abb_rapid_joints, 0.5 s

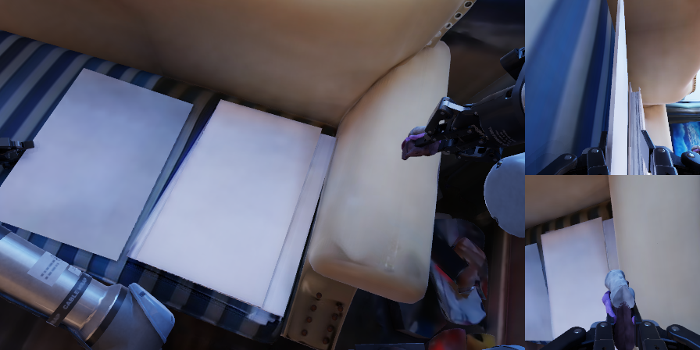R joints -82 -68 -107 -79 110 40, 399 -292 386, 21 37 -91, -45 -79 -42, 20. L joints -31 -149 -60 -131 40 79, 589 628 56, 35 -91 -22, 0 -23 97, 37. Camera 122 -2 875, 42 -2 -91, -2 -100 1
T_ROB_R: MoveAbsJ [-82.1,-68.2,-106.9,-79.2,109.8,39.9], vmax, fine, tool0;
T_ROB_R: g_MoveTo 20.2;
T_ROB_L: MoveAbsJ [-31.1,-148.5,-60.0,-131.4,40.1,78.7], vmax, fine, tool0;
T_ROB_L: g_MoveTo 37.1;

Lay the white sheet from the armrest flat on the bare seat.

T_ROB_R: g_MoveTo 0.4;
T_ROB_L: MoveAbsJ [-33.1,-140.1,-71.6,-105.7,45.3,57.0], vmax, fine, tool0;
T_ROB_L: g_MoveTo 36.4;
